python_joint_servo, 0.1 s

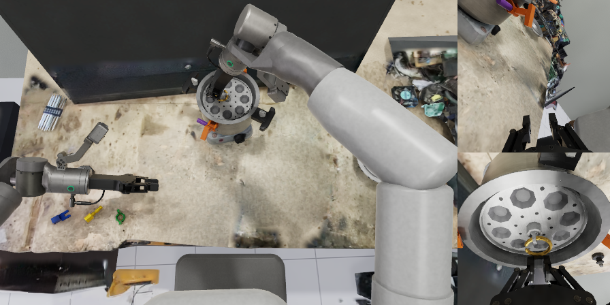R joints 111 2 -128 -48 -97 -37 -54, 558 43 157, 9 38 -92, -97 24 0, 13. L joints -84 77 112 -94 -97 33 -63, 336 177 108, 0 -97 -26, -50 -22 84, 26. Camera 146 0 849, 34 0 -94, 0 -100 0
right.servo_j([1.938, 0.032, -2.227, -0.841, -1.689, -0.649, -0.937])
right.gripper.move(0.013)
left.servo_j([-1.462, 1.346, 1.951, -1.647, -1.688, 0.576, -1.093])
left.gripper.move(0.026)

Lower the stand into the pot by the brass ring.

right.servo_j([1.932, -0.005, -2.246, -0.798, -1.703, -0.674, -0.967])
right.gripper.move(0.000)
